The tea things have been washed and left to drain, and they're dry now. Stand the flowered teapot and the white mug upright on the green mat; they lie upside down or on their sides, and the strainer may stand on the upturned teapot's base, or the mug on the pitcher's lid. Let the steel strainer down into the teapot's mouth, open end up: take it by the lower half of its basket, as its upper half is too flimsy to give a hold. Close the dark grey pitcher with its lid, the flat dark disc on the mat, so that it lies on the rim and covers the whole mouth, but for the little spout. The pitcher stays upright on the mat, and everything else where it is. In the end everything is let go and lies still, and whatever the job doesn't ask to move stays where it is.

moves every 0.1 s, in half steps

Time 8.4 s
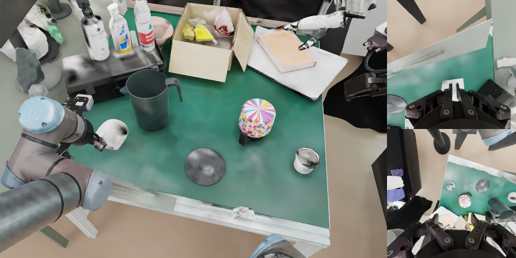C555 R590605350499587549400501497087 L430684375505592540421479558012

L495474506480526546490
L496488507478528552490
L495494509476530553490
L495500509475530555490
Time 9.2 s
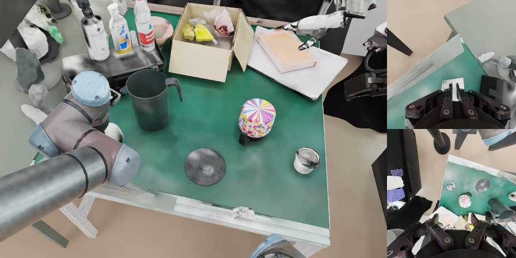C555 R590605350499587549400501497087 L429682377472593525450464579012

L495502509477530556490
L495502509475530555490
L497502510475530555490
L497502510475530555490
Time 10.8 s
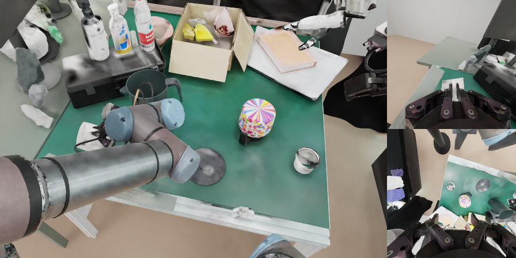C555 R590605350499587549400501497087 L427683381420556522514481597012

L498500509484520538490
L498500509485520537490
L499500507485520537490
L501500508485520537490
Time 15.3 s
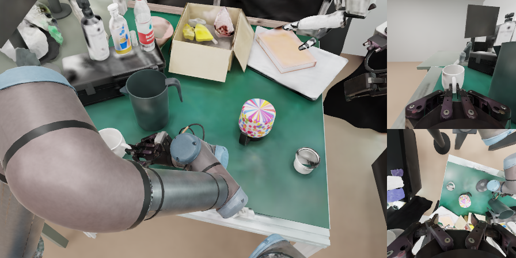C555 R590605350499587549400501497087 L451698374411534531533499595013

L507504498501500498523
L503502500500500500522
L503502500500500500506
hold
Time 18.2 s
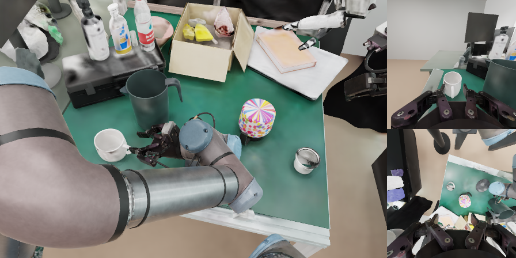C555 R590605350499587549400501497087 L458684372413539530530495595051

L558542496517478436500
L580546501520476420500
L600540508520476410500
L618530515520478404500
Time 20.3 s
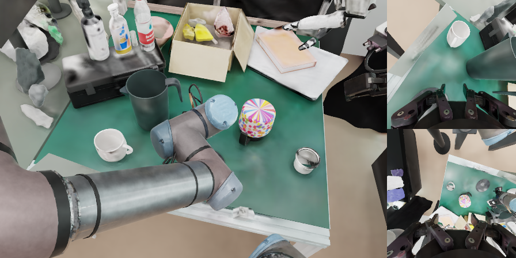C555 R590605350499587549400501497087 L494692378470589533487462591051

L597550524526480454500
L607550524528476448500
L611546522527474442500
L616542521528474438500
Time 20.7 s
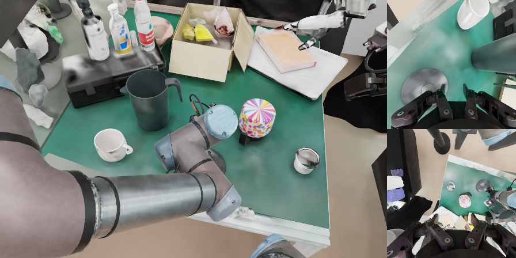C555 R590605350499587549400501497087 L507698381486590541469456584051

L617536516528474432500
L615528512525474430500
L611520507525474427500
L604512500520474426500
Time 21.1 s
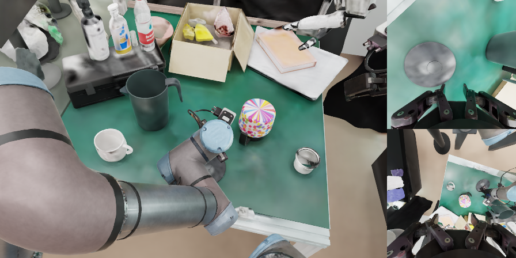C555 R590605350499587549400501497087 L521701383507586551448460575051

L598504495519474424500
L587496489515476426500
L578490484513480428500
L568484481511482431500
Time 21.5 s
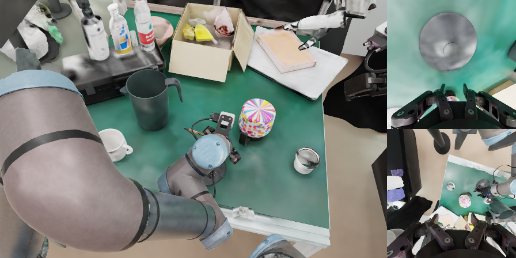C555 R590605350499587549400501497087 L532701382527576559430474566051

L556480479508484437500
L546478479507486441500
L536478478504488449500
L528480479503492456500
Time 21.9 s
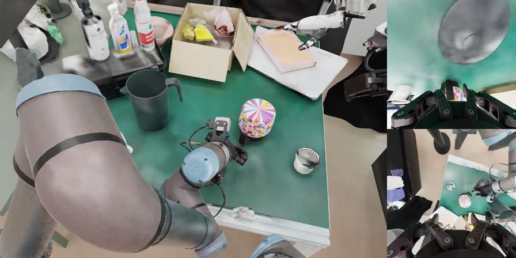C555 R590605350499587549400501497087 L538698380541565563421491561051

L521484481501494464500
L514490486500496474500
L509496489500498484500
L505500494501498493500
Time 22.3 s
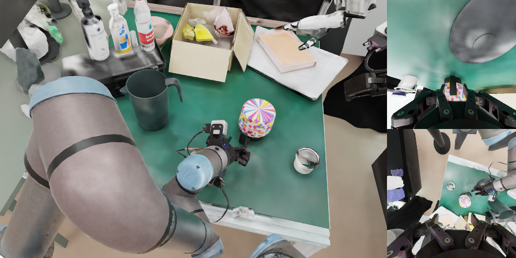C555 R590605350499587549400501497087 L540696379548559565419501559051

L504502495
L503504497
L501504498
L501504498
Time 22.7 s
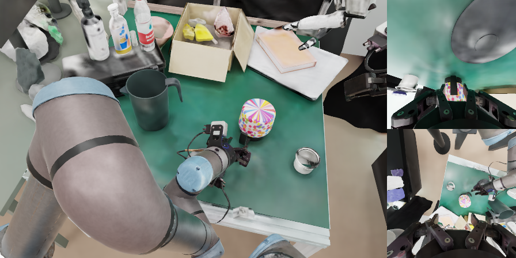C555 R590605350499587549400501497087 L541696378548559565419501559051

hold
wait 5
L506506508
L511512515500498497500
L518520523
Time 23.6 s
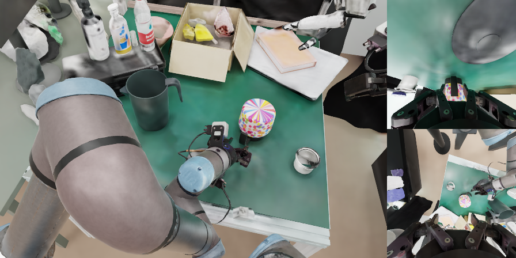C555 R590605350499587549400501497087 L541697379548559565419501559051

L519524527500496497500
L519524527
L519524527
L521526528
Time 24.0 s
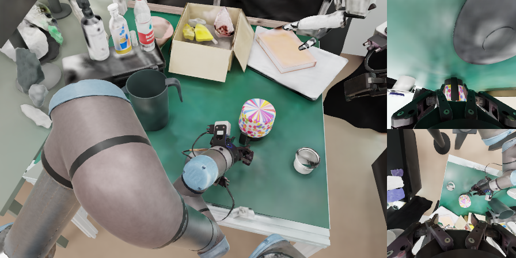C555 R590605350499587549400501497087 L544700382548559566418502558051

L515520523
L515520523
L515518523
L512516520
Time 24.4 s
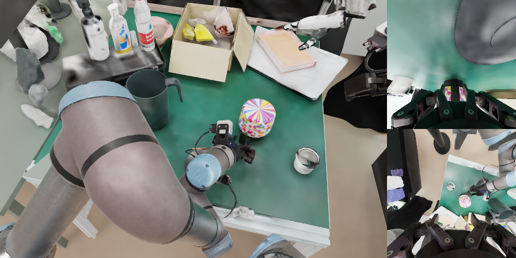C555 R590605350499587549400501497087 L546702384547559566418502557051

L512516517
L508512515
L507510511
L502504507500498500486
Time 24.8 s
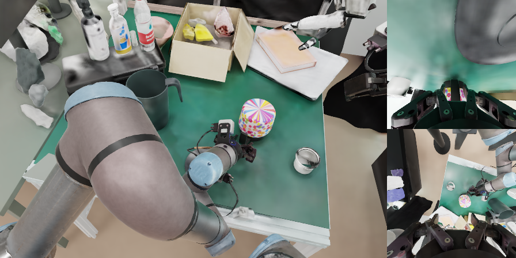C555 R590605350499587549400501497087 L547704386547559566418502557051

L500502503500498500486
L499500502500498500460
L499500502500498500460
L500500500500500500460
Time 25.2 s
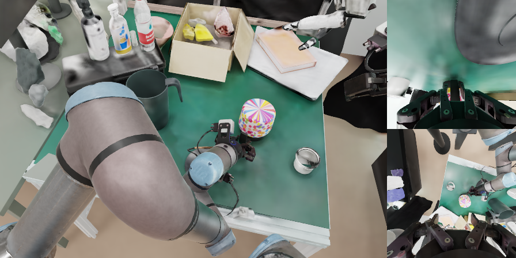C555 R590605350499587549400501497087 L547704386547559566418502557034

L500498500500500500463
L500498500500500500470
L500498500500500500475
L500498500500500500475
L500498500500500500475
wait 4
L502480501
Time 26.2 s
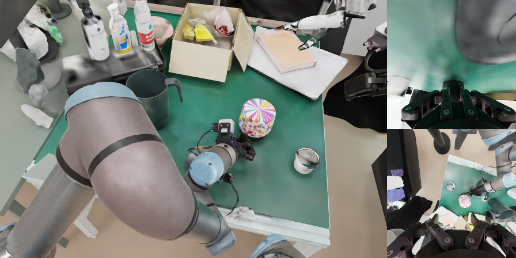C555 R590605350499587549400501497087 L547704386547559566418502557025

L502460501
L502442501
L500428500
L500420500
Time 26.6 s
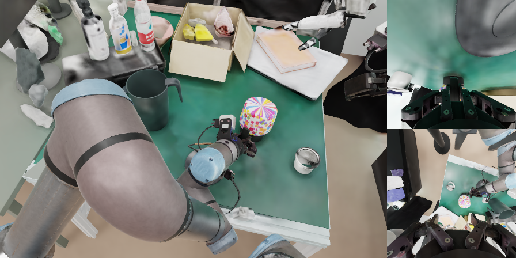C555 R590605350499587549400501497087 L547698387547559566418502557025

L500418500
L500416500
L500414500
L498414499
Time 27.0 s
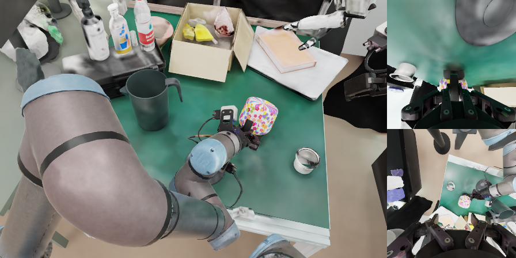C555 R590605350499587549400501497087 L547687387547559566418502557025

L498414499
L498414499496500502490
L500412500493498505490
L499428502480496512490
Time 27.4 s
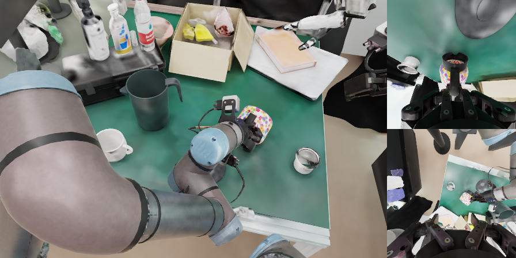C555 R590605350499587549400501497087 L547677386546560565417502556025

L497442503467492517490
L495464503457488524490
L493482505450486526490
L492494504446484528490
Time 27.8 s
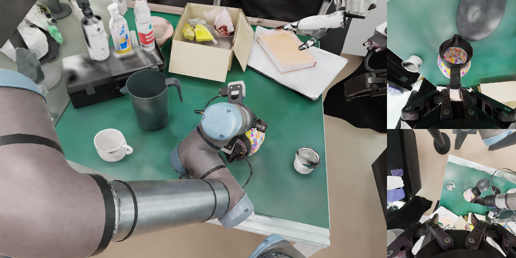C555 R590605350499587549400501497087 L547672387538574556415503553025

L490500502444484529490
L492500501458488522490
L492502501458488522490
L493502502457488524490
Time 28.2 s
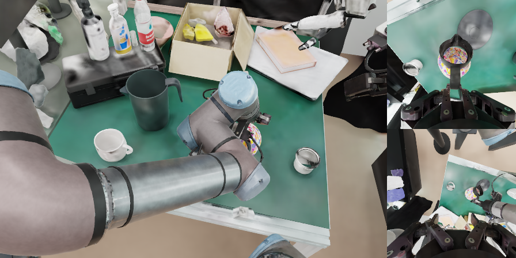C555 R590605350499587549400501497087 L546672387527587542412504547025

L496504502466490519490
L494508501462490521490
L493508502459488521490
L496506502466490519490
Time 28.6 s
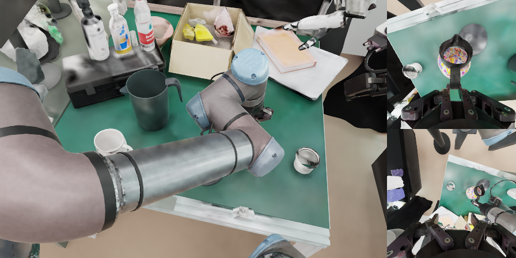C555 R590605350499587549400501497087 L546673387517594528410504543025

L495506503462488521490
L494506501458488522490
L496506502466490519490
L494506501462490521490
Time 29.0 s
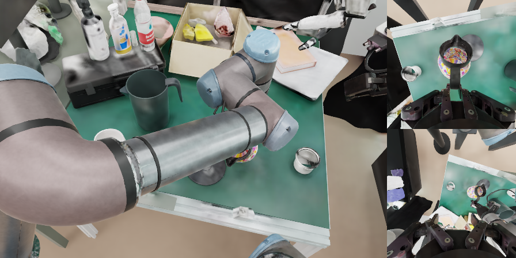C555 R590605350499587549400501497087 L546673387508599514408502538025

L494508501458488522490
L496506502465490517490
L496506502473492514490
L496504502485496508490
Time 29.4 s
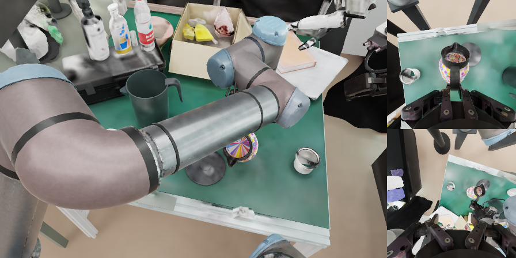C555 R590605350499587549400501497087 L545674387500600499406500534025

L497504500492498504490
L499504502
L499504502
hold
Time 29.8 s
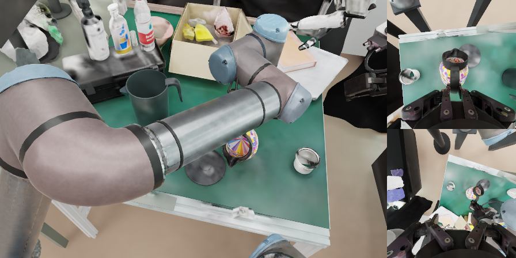C555 R590605350499587549400501497087 L545674387499600497406500534025

hold
hold
hold
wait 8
L507498501496484502490
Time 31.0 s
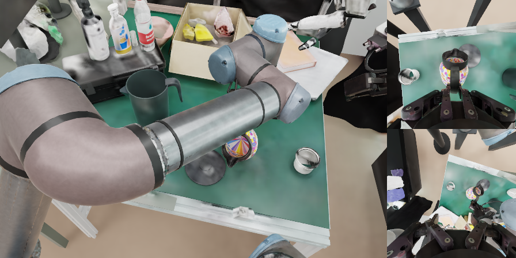C555 R590605350499587549400501497087 L545674387499600497406500533025

L513498503489470504490
L519500505485456506490
L522506505481446505490
L522506508479442506490
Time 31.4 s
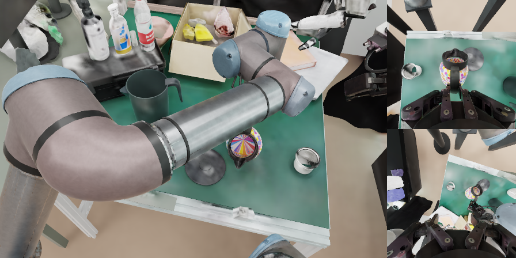C555 R590605350499587549400501497087 L547674388499600491402500518025

L523506506479440506490
L525506508479438506490
L525506508479438506490
L519512505483452504490
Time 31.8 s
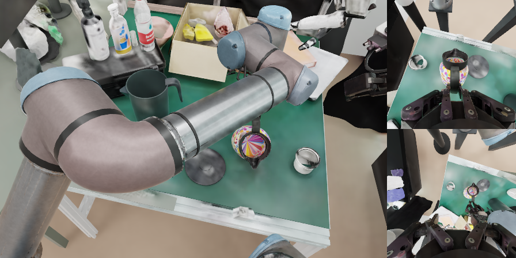C555 R590605350499587549400501497087 L550674388500599483400498493025

L512520505489468504490
L506522515493482502490
L500522526497490500490
L496520536
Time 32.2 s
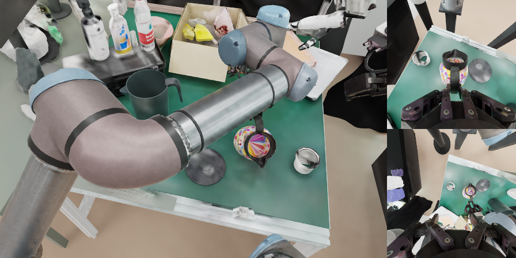C555 R590605350499587549400501497087 L551676390501598480401497483025

L494520542
L495516537
L494518539
L494518542
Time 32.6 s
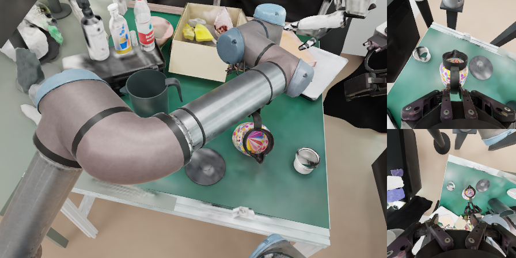C555 R590605350499587549400501497087 L550678394501598480402497482025

L493518543
L493520546499502502490
L492520540
L492522540
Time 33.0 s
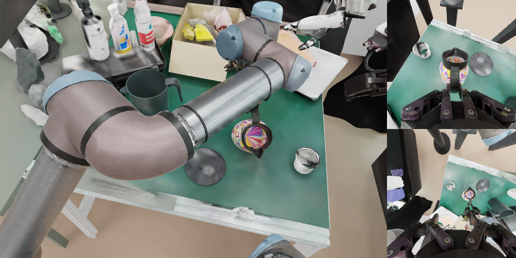C555 R590605350499587549400501497087 L550679399501598479402497483025

L491522542
L493524543
L491526545
L492522538
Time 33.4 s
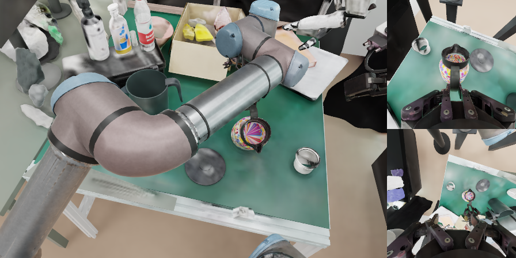C555 R590605350499587549400501497087 L549681404501598479401497483025

L492524538
L492526538
L492528540499500502490
L491530542
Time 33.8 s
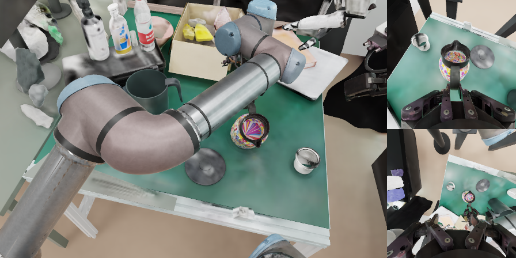C555 R590605350499587549400501497087 L548683409500598479401497483025

L492526535
L492526535
L492528535499502502490
L492530538
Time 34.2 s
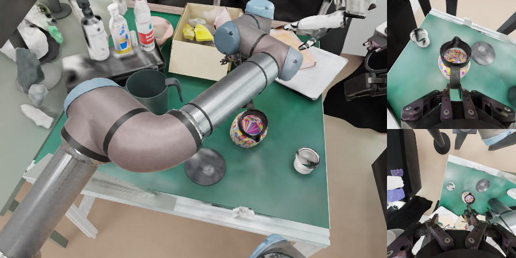C555 R590605350499587549400501497087 L548686413500598479401497483025

L492532538
L492534538
L492536538
L492538538
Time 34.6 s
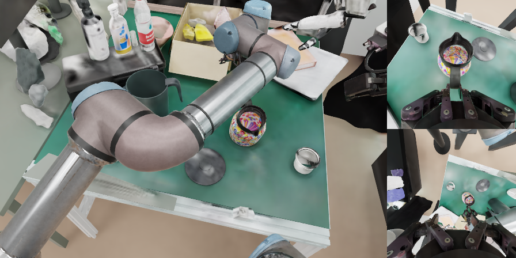C555 R590605350499587549400501497087 L547689417500598479401496484025

L493536536
L493528528500502503521
L495522519500502503521
L495514512499500502521
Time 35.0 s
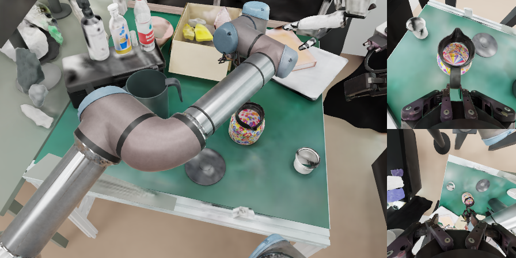C555 R590605350499587549400501497087 L547692421499598479401496485025

L496512507499500502521
L497508503499500502521
L499508502500500500506
L497506500
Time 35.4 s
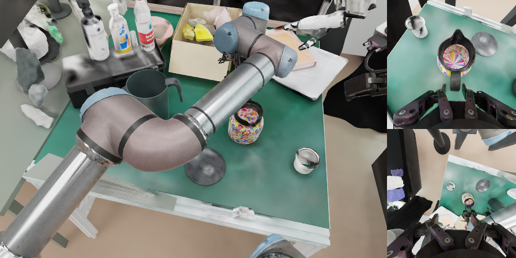C555 R590605350499587549400501497087 L547693421499598479401495485046

L497504500
hold
hold
L500494500
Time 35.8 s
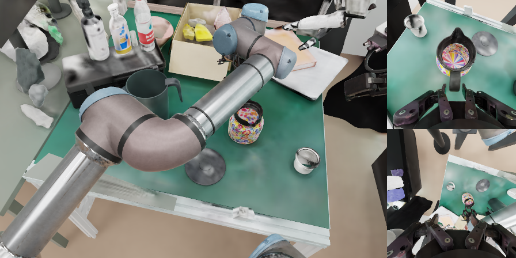C555 R590605350499587549400501497087 L546694421499598479401495485046

L500496500
hold
L502458504
L502418507
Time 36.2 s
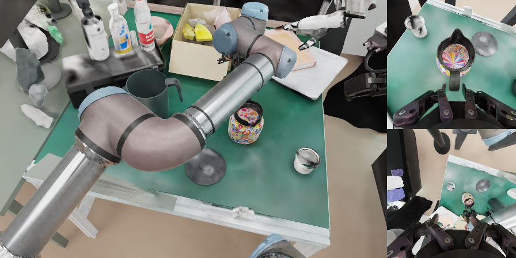C555 R590605350499587549400501497087 L546691421499598479401496485046

L502402507499500502523
L501406506499500502523
L499416504499500502540
L496426499503500497540
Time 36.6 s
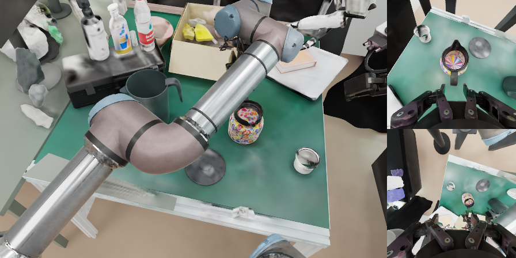C555 R590605350499587549400501497087 L547679422499598480401496484060

L496450499503500497535
L497470497501500498520
L498486499500500500512
hold
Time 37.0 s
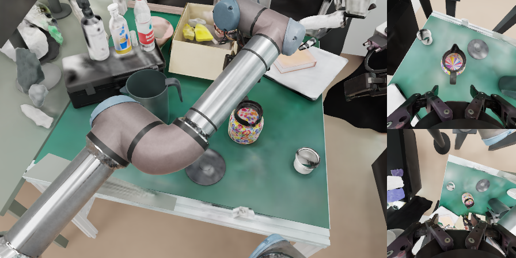C555 R590605350499587549400501497087 L546674422500598481401497484086

hold
L500504500
L500506500
L500506500
L500504500
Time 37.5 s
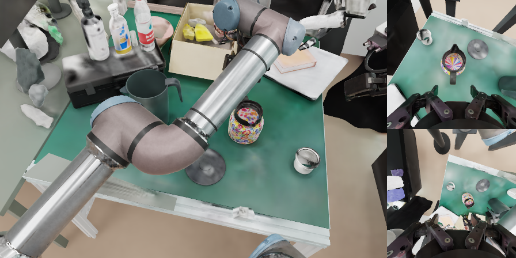C555 R590605350499587549400501497087 L546674422500598481401497484087

hold
hold
hold
hold
L500498500500500500460
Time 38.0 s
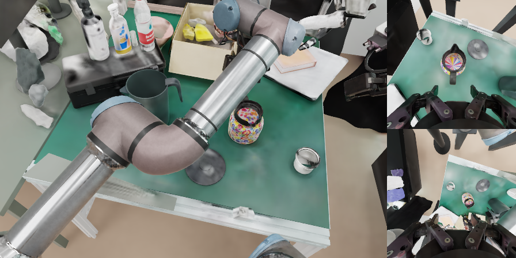C555 R590605350499587549400501497087 L546674422500598480401497484087

L500498500500500500460
L500460500504500498462
L500460500
L500460500504500498469
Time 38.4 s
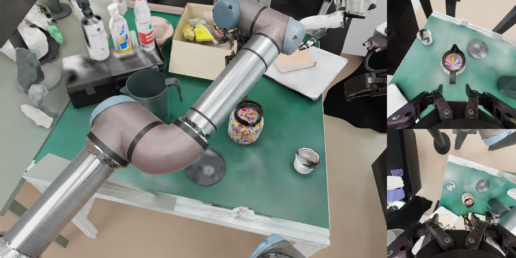C555 R590605350499587549400501497087 L546672422500598481401497484057

L500468500503500497485
L500480500
L500488500
L500492500
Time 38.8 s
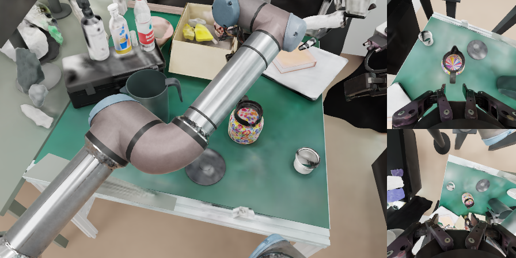C555 R590605350499587549400501497087 L546670422501598482401498484049

L500494500
hold
hold
hold
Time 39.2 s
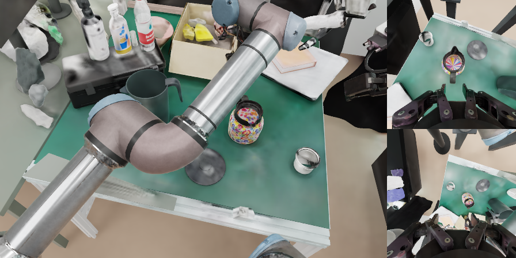C555 R590605350499587549400501497087 L546669422502598482401499484049

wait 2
L491498492501516498506
L485494487500530497506
L483496486500530497506
L485498487503524497506
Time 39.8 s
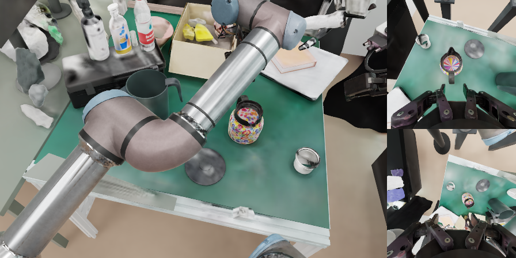C555 R590605350499587549400501497087 L545668422501598482400500493054

L481496482501532496510
L477496478501538496506
L480496481501536496507
L478494479501540496513
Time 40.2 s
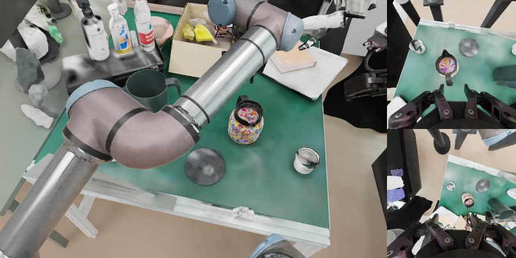C555 R590605350499587549400501497087 L542668419500598482400502507060

L478494479501542496510
L478494479501540496506
L478494479501540496513
L480494481501540496510
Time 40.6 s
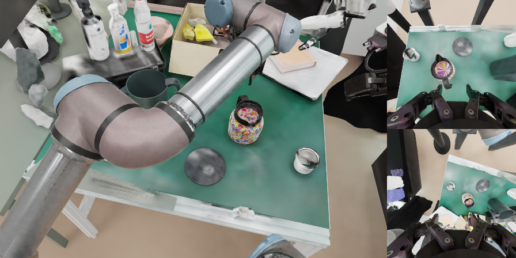C555 R590605350499587549400501497087 L540667417499598483403503523068

L481494482501538496506
L483494483501534496506
L484496484501532496510
L486496486501528496506
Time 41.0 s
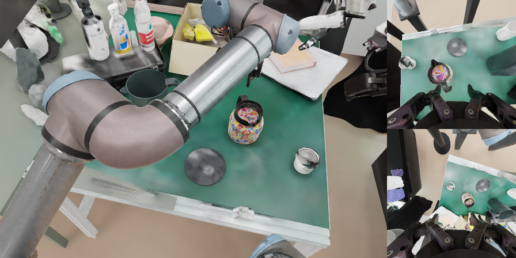C555 R590605350499587549400501497087 L537666415499599483407505537075

L489496485500526497506
L489498485500524497506
L489498488500522497500
L491498490500520497500
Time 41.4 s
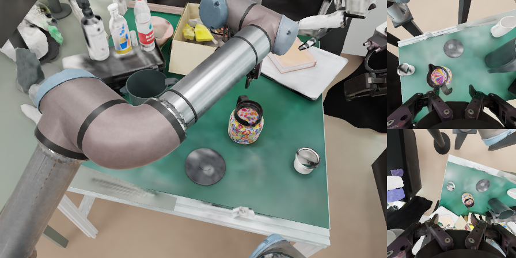C555 R590605350499587549400501497087 L536665414499599483412507547081

L492498491501516498500
L494500492501514498507
L494500492501514498507
L495500493500512500507
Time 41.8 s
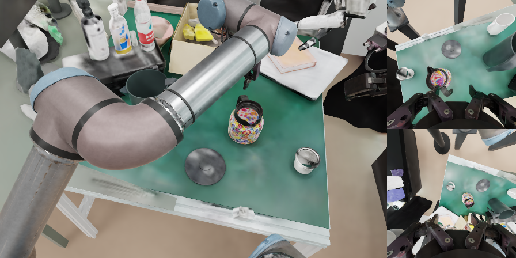C555 R590605350499587549400501497087 L535665413498599484415507552082

L495500493500512500507
L495500493500512500500
L495500493498512499500
L495500493498512499500
